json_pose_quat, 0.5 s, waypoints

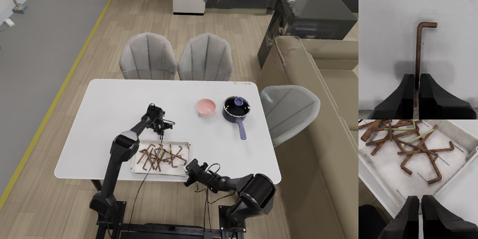R 203 -80 54, 48 50 -72, 72 -69 0, 2. L 445 92 22, 1 -6 -100, -3 -100 6, 4. Camera -140 -42 1045, 56 2 -83, 4 -100 0
{"right": {"position": [0.203, -0.080, 0.054], "rotation": [0.146, -0.853, -0.365, -0.342], "gripper": 0.002}, "left": {"position": [0.445, 0.092, 0.022], "rotation": [0.032, 0.999, -0.016, 0.004], "gripper": 0.004}}

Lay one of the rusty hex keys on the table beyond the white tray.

{"right": {"rotation": [0.145, -0.855, -0.367, -0.338], "gripper": 0.003}, "left": {"position": [0.448, 0.090, 0.024], "rotation": [0.039, 0.999, -0.015, 0.018], "gripper": 0.000}}
